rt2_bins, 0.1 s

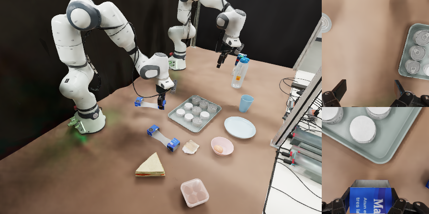R 285 -171 82, 2 -1 -100, 41 -91 2, 70. L 479 274 255, -12 0 -99, 5 -100 0, 87. Camera 807 -897 801, -46 62 -64, 81 59 0

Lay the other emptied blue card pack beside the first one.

0 138 123 128 128 128 122 167 128 128 128 128 128 128 0
